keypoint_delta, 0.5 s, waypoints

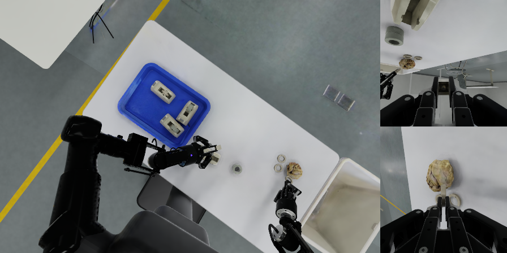R 432 916 -221, 40 74 54, -45 67 -59, 8. L 98 853 -62, 80 58 15, -18 1 98, 17. Camera 1003, 0 100 3, 100 0 0

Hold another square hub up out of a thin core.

R499516501497505496504495505 L500500500501500494499500506
